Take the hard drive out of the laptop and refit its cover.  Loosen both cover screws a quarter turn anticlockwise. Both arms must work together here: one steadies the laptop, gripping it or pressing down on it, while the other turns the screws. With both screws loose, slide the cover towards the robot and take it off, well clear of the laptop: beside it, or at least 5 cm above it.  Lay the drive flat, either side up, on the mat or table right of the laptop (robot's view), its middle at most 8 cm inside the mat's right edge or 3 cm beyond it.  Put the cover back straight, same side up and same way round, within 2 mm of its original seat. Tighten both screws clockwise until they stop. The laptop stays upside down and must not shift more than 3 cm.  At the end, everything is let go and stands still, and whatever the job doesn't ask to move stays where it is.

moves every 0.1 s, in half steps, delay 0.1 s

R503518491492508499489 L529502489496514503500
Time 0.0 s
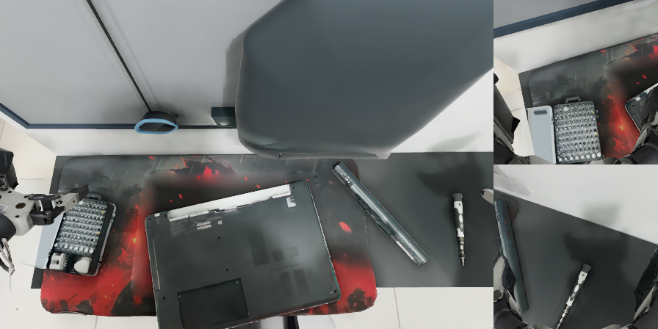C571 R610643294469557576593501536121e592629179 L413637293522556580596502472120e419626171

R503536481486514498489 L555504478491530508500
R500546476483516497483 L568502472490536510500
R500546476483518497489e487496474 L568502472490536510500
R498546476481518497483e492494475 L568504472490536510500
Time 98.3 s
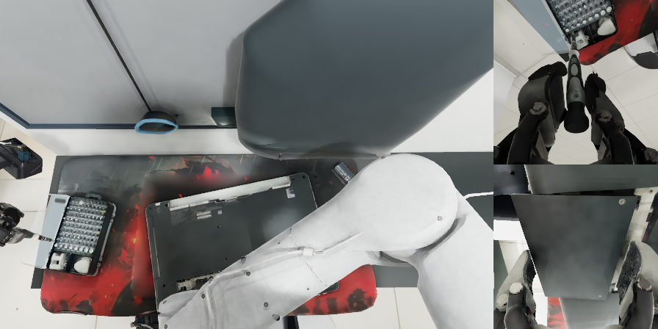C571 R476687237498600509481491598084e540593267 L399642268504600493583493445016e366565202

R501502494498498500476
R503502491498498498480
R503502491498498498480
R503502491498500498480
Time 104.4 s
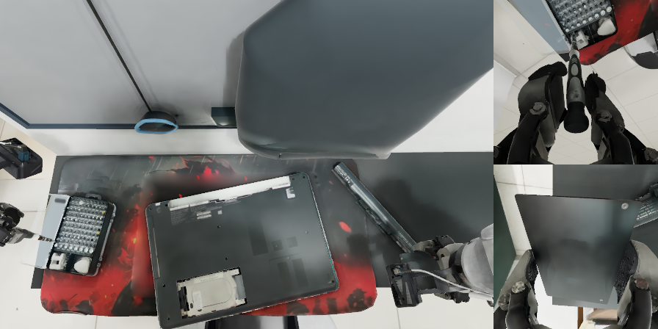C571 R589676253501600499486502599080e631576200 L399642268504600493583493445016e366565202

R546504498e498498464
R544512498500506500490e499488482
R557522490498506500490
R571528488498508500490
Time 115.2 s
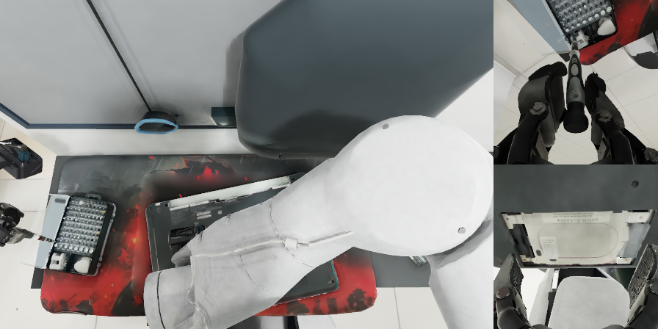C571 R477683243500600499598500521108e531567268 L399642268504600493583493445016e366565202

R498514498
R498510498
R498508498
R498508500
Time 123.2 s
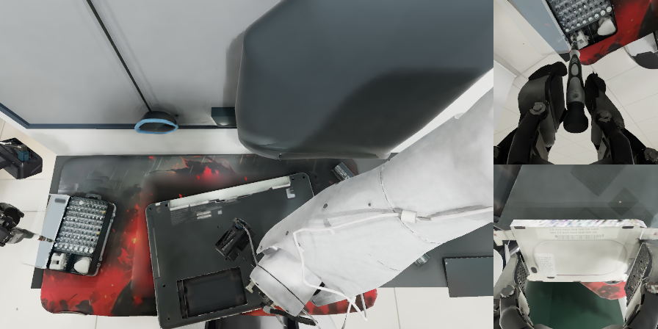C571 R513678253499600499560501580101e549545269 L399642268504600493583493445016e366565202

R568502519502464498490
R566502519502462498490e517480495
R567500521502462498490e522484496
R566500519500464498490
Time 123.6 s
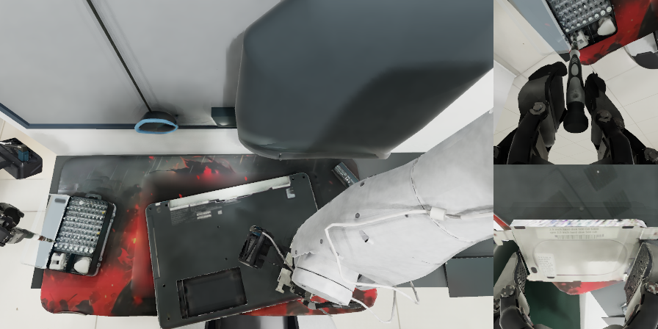C571 R526678257499600500532500595101e551540267 L399642268504600493583493445016e366565202

R566502519500466498490
R564502519500464498490
R566500519502462498490
R567500521502464498490e511490496
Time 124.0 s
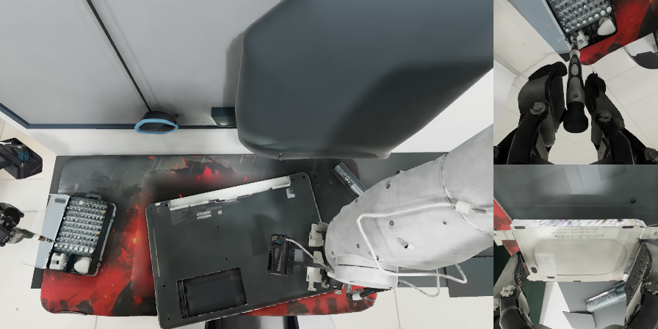C571 R537678260499600500509501600101e553537266 L399642268504600493583493445016e366565202

R564504517500466498490e516496499
R560506518500468500490
R549520516500476500490
R541528513500484498490
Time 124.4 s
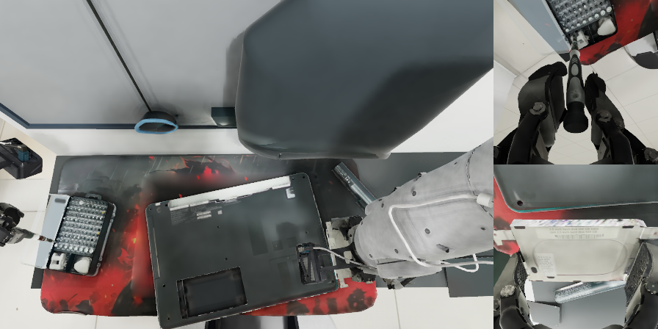C571 R548679263499600500484500599101e554537266 L399642268504600493583493445016e366565202

R523524504500492498490
R513522504
R509526503
R508526501
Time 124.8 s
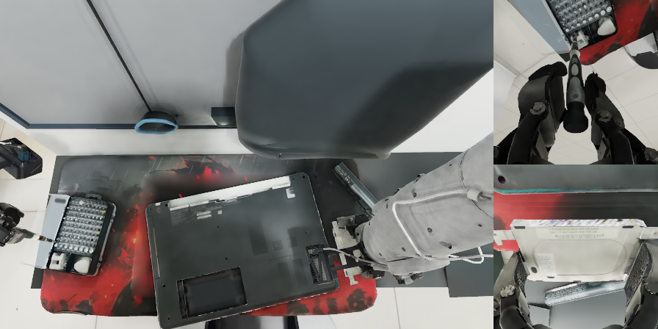C571 R552685265500600500479500598101e554541268 L399642268504600493583493445016e366565202

R506522499
R504514501
R504512501e511514506
R504514501e511514506
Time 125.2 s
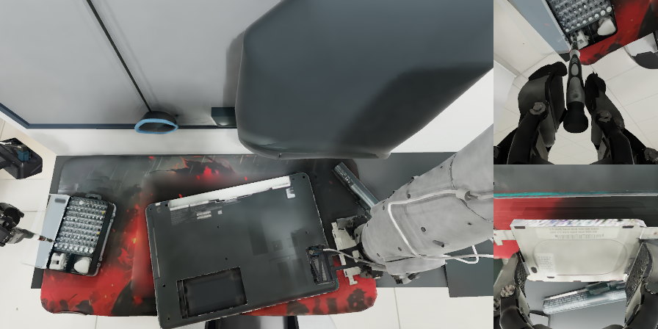C571 R553688264500600500479500598101e554545269 L399642268504600493583493445016e366565202

R502514502
R500514502
R500514502
R502508500
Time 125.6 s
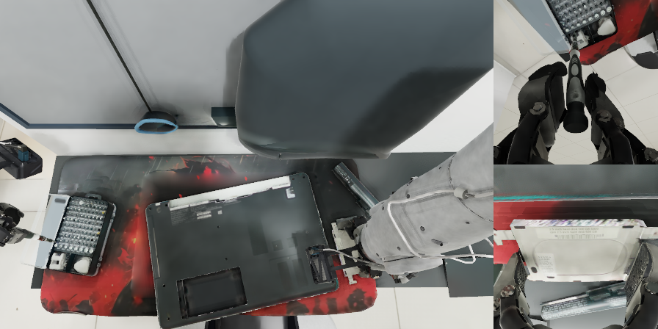C571 R553690265500600500479500598101e555547270 L399642268504600493583493445016e366565202

hold
hold
hold
R502502502500498500516
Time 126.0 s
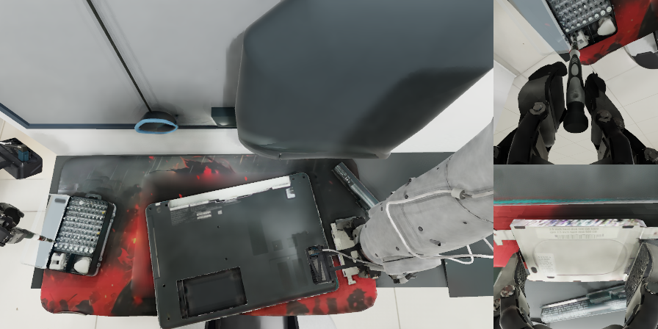C571 R553690264500600500479500598101e555548270 L399642268504600493583493445016e366565202

R502502502500498500516
R500500502500500500514
hold
hold
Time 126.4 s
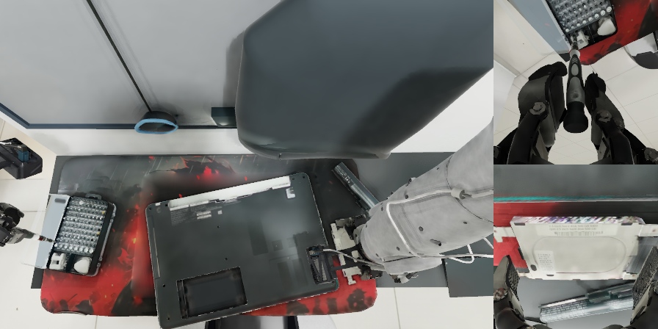C571 R553691265500600500479500598115e556547270 L399642268504600493583493445016e366565202

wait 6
R506478499
R511458496
R537456492
R558466486
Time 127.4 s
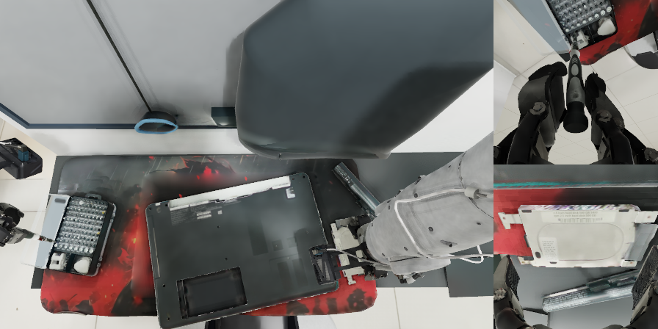C571 R556685264499600500478500598115e557543268 L399642268504600493583493445016e366565202

R556478486
R558484486e539486493
R566486484e545488492
R572486481502504500500
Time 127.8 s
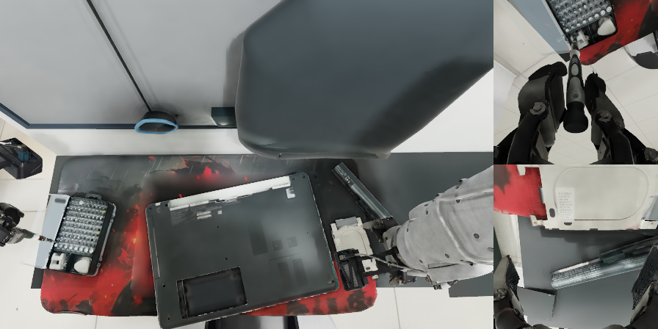C571 R568681262500600500478500598115e563539267 L399642268504600493583493445016e366565202

R572490481504506499500
R574494481504506499500
R572496479502506500500
R572498479504508499489
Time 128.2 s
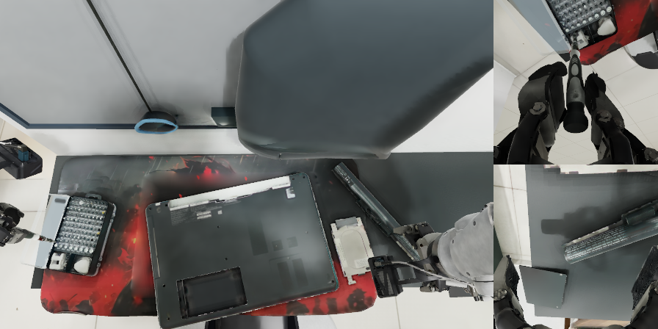C571 R580680259499600502481497598115e570538266 L399642268504600493583493445016e366565202

R574502481506508501489
R573504477506508501493e557512490
R575506479506510499491e561514487
R574508481506512499492
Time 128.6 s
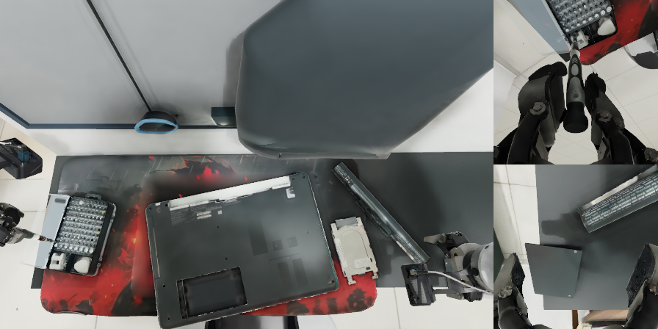C571 R594680256499600507486493599104e579540264 L399642268504600493583493445016e366565202

R568508482506510501494
R544506486504506499500
R536506488504506499492
R535504490504504501493
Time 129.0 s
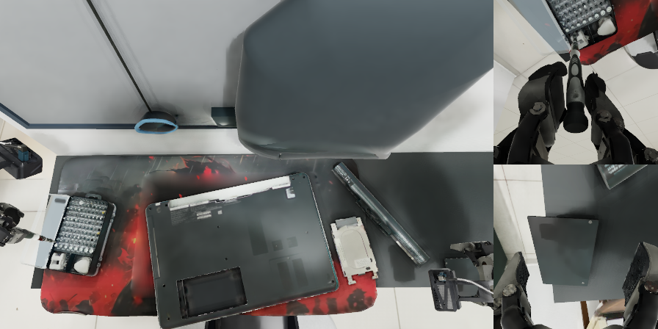C571 R606681254499599512492488599095e588542262 L399642268504600493583493445016e366565202

R536504488502504500495
R529504491502504500500
R521504492
R519502493502502500500
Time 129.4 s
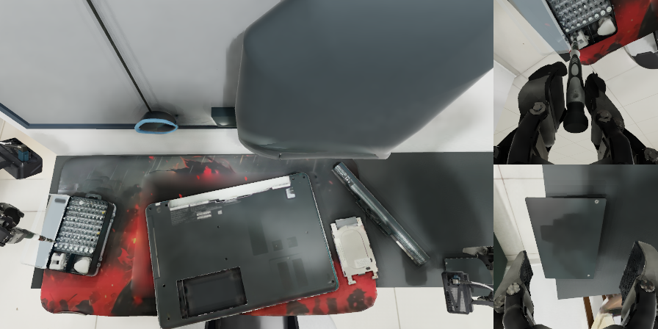C571 R611682252499599514495486599090e591544261 L399642268504600493583493445016e366565202

R515502495
R513502494
R513502494502502500500
R513502494
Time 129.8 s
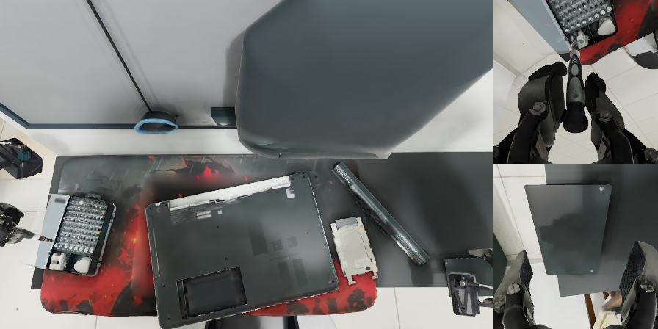C571 R614682252499599515496485599090e593545260 L399642268504600493583493445016e366565202

R511502494
R506502497
hold
hold
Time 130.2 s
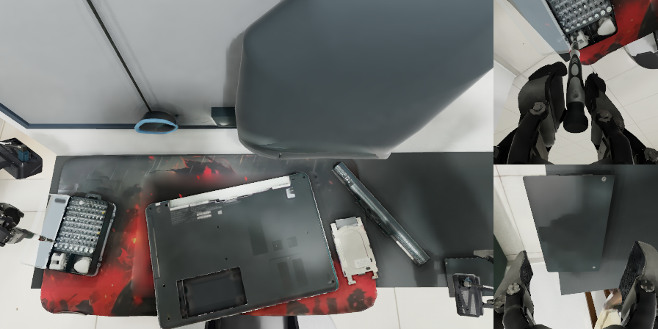C571 R615682251500599515497485599090e594546260 L399642268504600493583493445016e366565202

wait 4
R500514498
R500528498
R498532498
R498518500
R498514500
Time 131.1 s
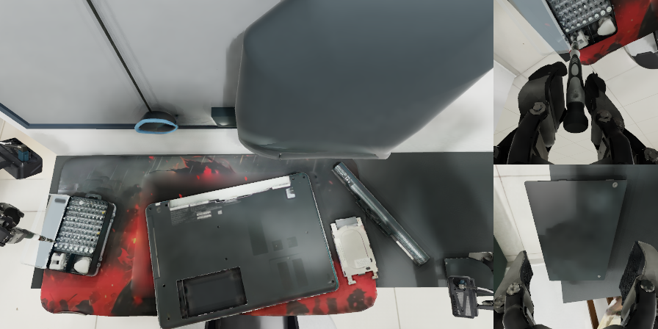C571 R616686250500599515496485599090e596550260 L399642268504600493583493445016e366565202

R498514502
R498516500
R500514500
R500510500
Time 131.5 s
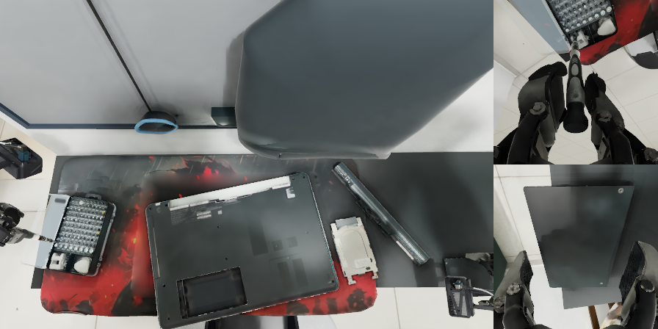C571 R616689250500599515496485599090e597552261 L399642268504600493583493445016e366565202

R498510502
R498512502
R498512502
R500506502500502500469
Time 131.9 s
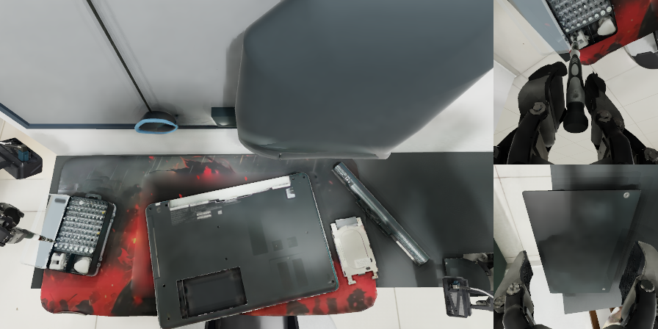C571 R616691250500599515496485599090e597554261 L399642268504600493583493445016e366565202

R498502502500502500469
R498502500500502500480
R498500502500500500483
R498500500500500500483
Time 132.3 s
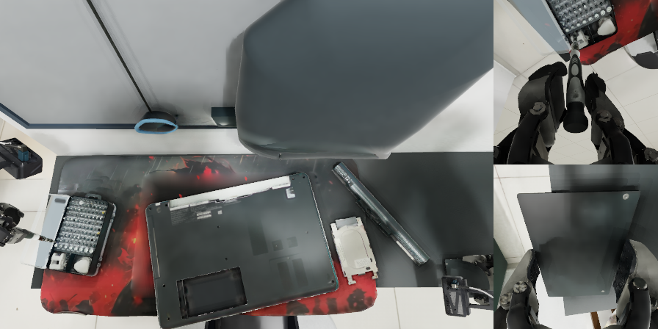C571 R616692250500599515497485599078e596553261 L399642268504600493583493445016e366565202

R498500500500500500483
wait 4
R494480501
R490460502498500500490
R464444504492500499490
R441438508488500500490
R427450515490500500490
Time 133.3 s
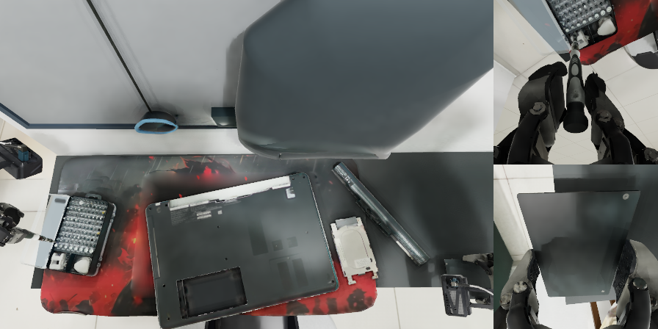C571 R609682250500600509497491600078e591545261 L399642268504600493583493445016e366565202

R430464516492500499490
R431470514492498501490
R431480514
R430488516
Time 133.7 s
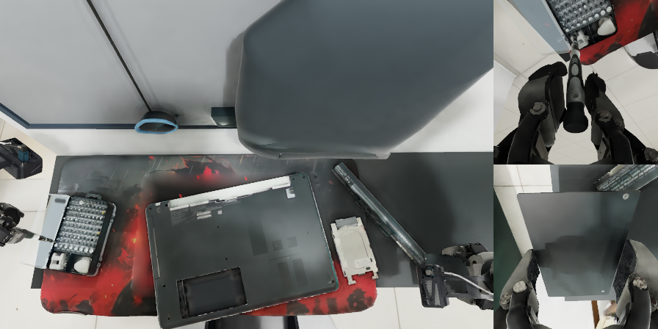C571 R595677253500600504497496600078e581536262 L399642268504600493583493445016e366565202

R427492511498500500490
R425494513
R423498513e487492498
R423500513e492496499
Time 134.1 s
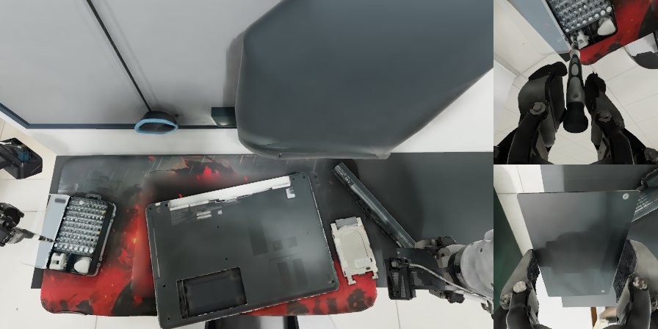C571 R583676255501600503498497600078e577534262 L399642268504600493583493445016e366565202

R451500509
R452500506
R442500506
R422500507500496502490
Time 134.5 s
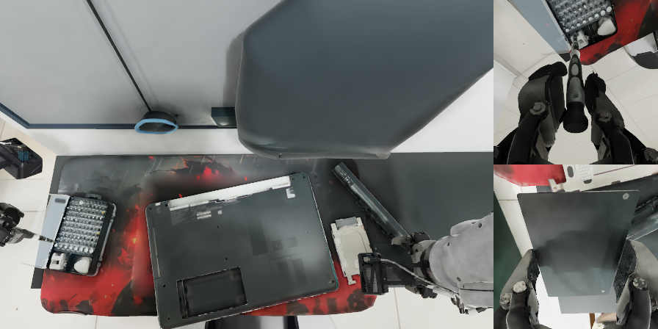C571 R570676257501600503498497600078e574533262 L399642268504600493583493445016e366565202

R422500506
R422500506500496500490
R423500503
R421500504498494502490e488514510
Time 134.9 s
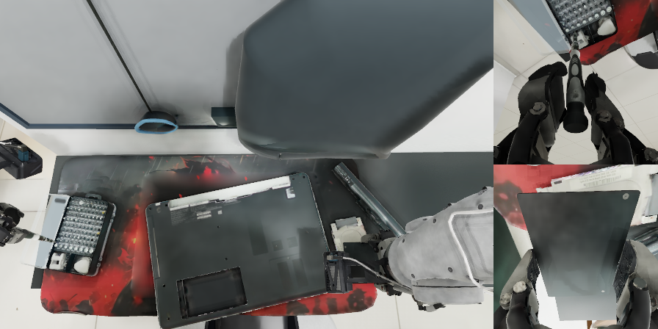C571 R556676257501600503497497600078e569534264 L399642268504600493583493445016e366565202

R423500501498494502490e490516510
R421500502
R423502499500494500490
R422502497500492500490
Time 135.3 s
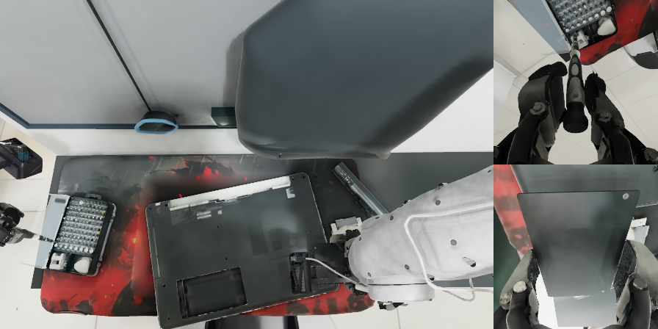C571 R542675257500600502494498600078e565537266 L399642268504600493583493445016e366565202

R422502495500494502490
R451500498e491516508
R453500498500496500490e491518508
R440500496500494500490
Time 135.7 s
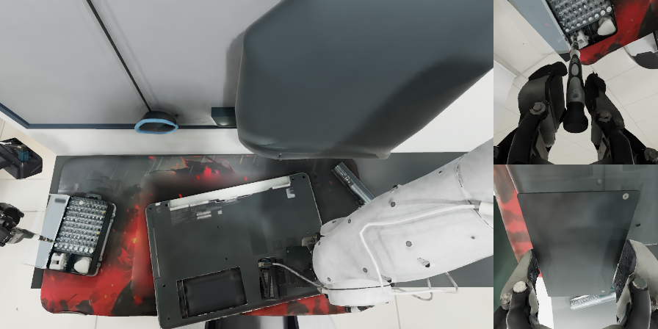C571 R529676256501600502490499599078e558541268 L399642268504600493583493445016e366565202

R420500494498492502490
R451502496
R451502498
R442502494500496500490
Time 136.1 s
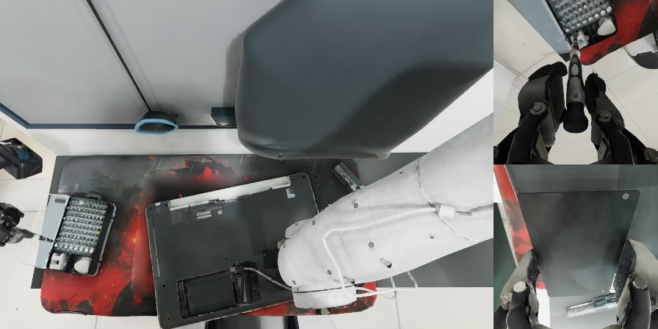C571 R517676255501600501487500599078e553544269 L399642268504600493583493445016e366565202

R422500493500492502490
R453500496e489524506
R452502492e492532510
R441504486498498500490
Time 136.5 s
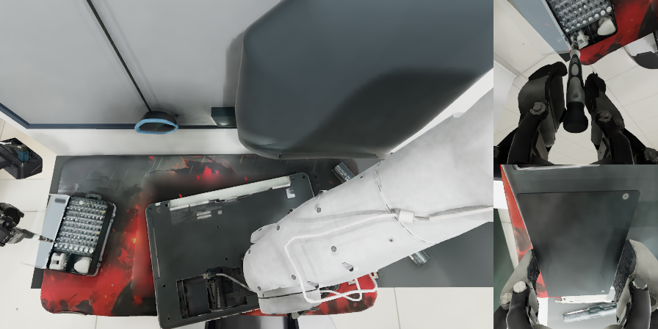C571 R506676253501600501483499599078e547548269 L399642268504600493583493445016e366565202

R424504483
R429508478500496500490
R432510469e470556505
R435510465502498502490e479564506
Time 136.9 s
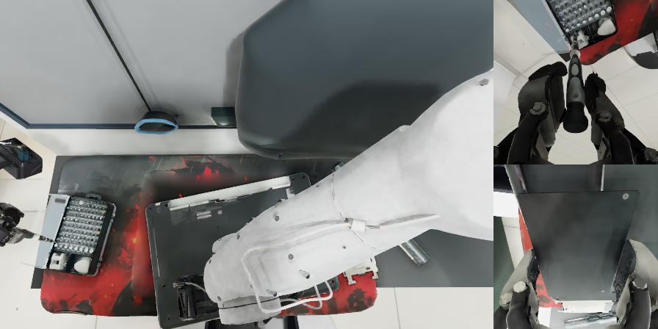C571 R494677250501600501481500598078e541553269 L399642268504600493583493445016e366565202

R439514464
R450514470
R462512478e486546498
R471510483e498550502
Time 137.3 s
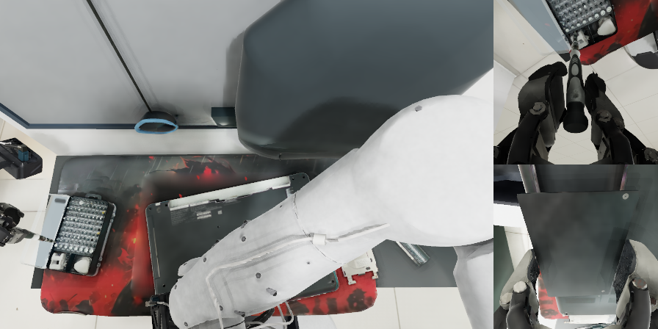C571 R483679243500600501480499598078e535562269 L399642268504600493583493445016e366565202

R479508485
R483508493
R484508499
R486508498e506538501
